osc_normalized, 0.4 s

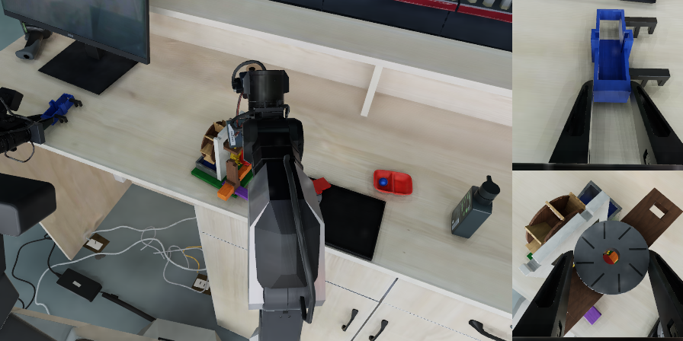R 401 -217 157, 70 31 -64, 40 -92 0, 56. L 455 325 21, 93 -10 -35, -11 -99 0, 29. Camera -140 -330 704, 62 11 -78, 20 -98 2

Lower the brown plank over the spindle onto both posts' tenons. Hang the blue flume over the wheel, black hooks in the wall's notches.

[-0.004, 0.000, -0.007, 0.000, 0.001, -0.003, 0.16, 0.000, 0.000, 0.000, 0.000, 0.000, 0.000, 0.68]
